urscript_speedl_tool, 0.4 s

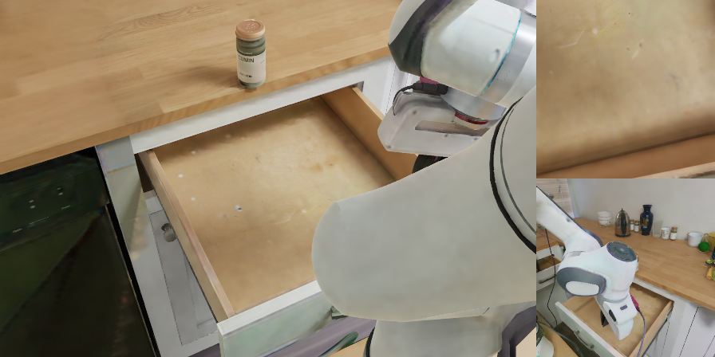R 219 608 536, -25 96 -12, 95 27 16, 0. Camera 595, 0 73 68, 100 0 0

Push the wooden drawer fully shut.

speedl(in_tool([-0.106, 0.156, 0.112, 0.15, 0.11, 0.11]), a=5)
rq_move(255)
